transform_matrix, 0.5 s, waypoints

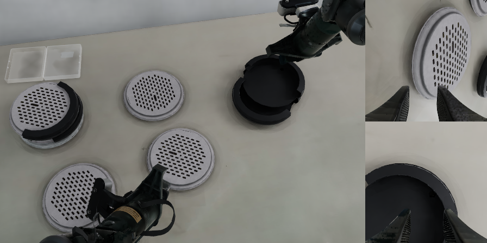R 496 -363 98, 33 6 -94, 9 -100 -3, 34. L 235 -21 54, 56 -43 -70, 55 -44 71, 29. Camera 7 -28 709, 50 -8 -86, -16 -99 0
right matrix: 0.940 0.089 0.328 0.496 0.073 -0.995 0.061 -0.363 0.332 -0.033 -0.943 0.098; gripper: 0.034
left matrix: 0.612 0.554 0.564 0.235 0.791 -0.435 -0.430 -0.021 0.007 0.709 -0.705 0.054; gripper: 0.029

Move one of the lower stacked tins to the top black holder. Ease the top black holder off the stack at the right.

right matrix: 0.947 0.095 0.306 0.479 0.080 -0.995 0.061 -0.392 0.310 -0.033 -0.950 0.096; gripper: 0.035
left matrix: 0.591 0.572 0.569 0.243 0.807 -0.421 -0.415 -0.020 0.002 0.704 -0.710 0.049; gripper: 0.028
